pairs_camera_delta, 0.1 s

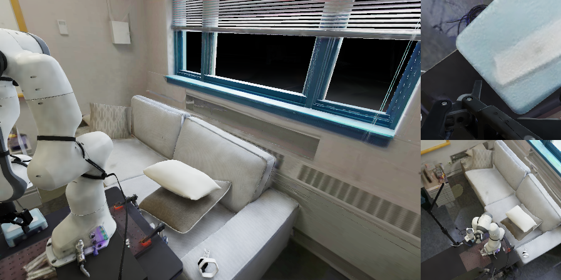R -756 357 777, -7 90 43, 98 -1 19, 86. Camera 1058, 5 -90 -44

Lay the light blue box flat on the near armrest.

position x=+2 y=+9 z=+1 rotation rx=+0.9 ry=+1.0 rz=-2.1 grip=+1
